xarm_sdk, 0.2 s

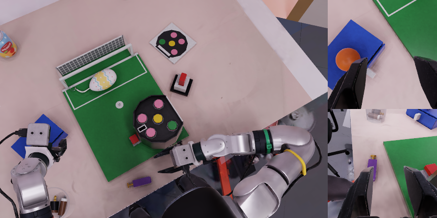R 195 -13 99, 27 88 -38, 96 -26 10, 36. L 396 206 131, 55 -32 -77, -53 -85 -2, 53. Camera 93 36 915, 27 -17 -95, -52 -85 0
right.set_servo_cartesian([195.1, -12.9, 99.0, 165.9, -66.9, 88.2])
right.set_gripper_position(369)
left.set_servo_cartesian([395.8, 205.7, 131.0, -178.2, -39.6, -33.0])
left.set_gripper_position(542)

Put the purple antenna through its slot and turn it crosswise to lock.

right.set_servo_cartesian([183.6, -0.1, 68.4, 175.2, -61.0, 79.3])
right.set_gripper_position(376)
left.set_servo_cartesian([405.1, 232.8, 117.3, -179.2, -42.2, -25.5])
left.set_gripper_position(561)
